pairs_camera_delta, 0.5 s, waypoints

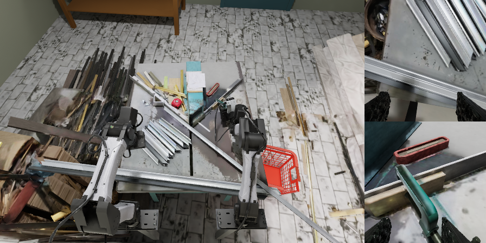R 248 -81 1249, -27 -52 81, 95 -25 16, 46. L -204 95 893, -4 25 97, 98 -16 8, 60. Camera 1046, -2 -55 -83

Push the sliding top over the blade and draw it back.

R: position x=+14 y=-1 z=-73 rotation rx=+0.9 ry=+0.0 rz=-0.7 grip=+1 | L: rotation rx=-0.1 ry=-0.1 rz=-0.3
